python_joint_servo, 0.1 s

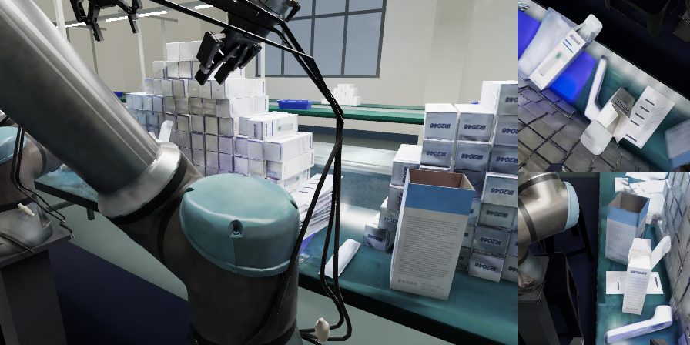R joints 76 -126 121 -70 -47 70, 260 -44 340, 0 71 -71, 100 0 0, 49. L joints 36 -133 105 -74 -82 -86, 263 233 429, 24 -8 -97, -51 84 -19, 81. Camera -245 -486 347, 80 53 -29, 55 -84 0
right.servo_j([1.325, -2.206, 2.104, -1.226, -0.813, 1.228])
right.gripper.move(0.049)
left.servo_j([0.627, -2.313, 1.825, -1.293, -1.426, -1.493])
left.gripper.move(0.081)

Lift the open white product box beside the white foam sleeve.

right.servo_j([1.326, -2.204, 2.106, -1.227, -0.814, 1.226])
left.servo_j([0.630, -2.301, 1.823, -1.303, -1.444, -1.538])
left.gripper.move(0.082)
